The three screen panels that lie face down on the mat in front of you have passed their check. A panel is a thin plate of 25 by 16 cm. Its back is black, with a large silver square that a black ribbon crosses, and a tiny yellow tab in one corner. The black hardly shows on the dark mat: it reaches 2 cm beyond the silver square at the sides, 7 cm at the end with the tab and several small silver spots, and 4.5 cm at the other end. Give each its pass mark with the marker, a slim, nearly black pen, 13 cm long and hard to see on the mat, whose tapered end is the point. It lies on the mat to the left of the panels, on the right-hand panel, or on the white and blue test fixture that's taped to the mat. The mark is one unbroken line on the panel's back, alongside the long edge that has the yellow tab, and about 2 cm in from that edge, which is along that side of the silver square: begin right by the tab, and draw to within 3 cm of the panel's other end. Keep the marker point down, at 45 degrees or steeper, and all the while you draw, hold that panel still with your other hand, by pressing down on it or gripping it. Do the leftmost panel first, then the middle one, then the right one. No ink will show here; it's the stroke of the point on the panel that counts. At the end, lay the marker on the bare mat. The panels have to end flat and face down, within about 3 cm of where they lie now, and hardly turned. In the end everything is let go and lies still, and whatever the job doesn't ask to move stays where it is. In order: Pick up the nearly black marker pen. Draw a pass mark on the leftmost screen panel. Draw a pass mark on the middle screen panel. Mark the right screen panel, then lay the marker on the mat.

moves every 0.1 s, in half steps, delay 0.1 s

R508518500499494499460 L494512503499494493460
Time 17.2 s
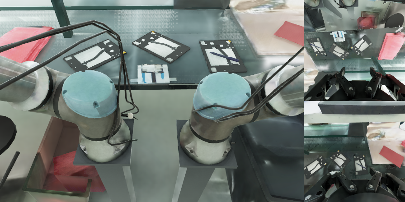C547 R558535429504589546600498495088 L452537432501589545400500504088

R517536501496488498460 L488524505496488487460
R532570503493474498460 L475548509493474474460
R548600505490464498490 L464568514492464464490
R565630506489452497461 L454588517487452453460
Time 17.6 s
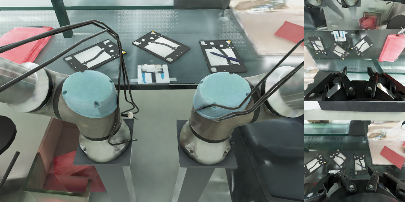C547 R561541430502590544600497502063 L450541432505590544400506497059

R578652505489444497477 L445602520484444447460
R588666505490438498492 L439612522480440440460
R592674503490434498492 L437618522478436439460
R596678502492432500500 L435622524473436438463
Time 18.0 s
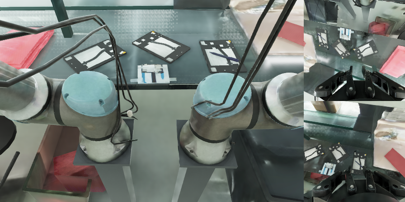C547 R570559431494592539597496525041 L444553435515591540408527473023

R598680504493430501500 L434622522472434439477
R598680504494430503500 L434624522469434439490
R596680502496430504500 L434624522466434439493
R596682502500430506500 L434624522465434440500
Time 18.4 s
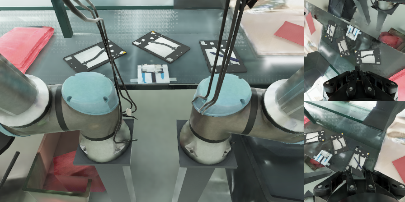C547 R582581431483593532585498552040 L436568438529589534428544446000

R593684502501430507500 L434622522461434441500
R589686503504430507500 L432622523459436443500
R583688506505432509500 L432622523456436443500
R570672509504444507500 L439612522459442448500
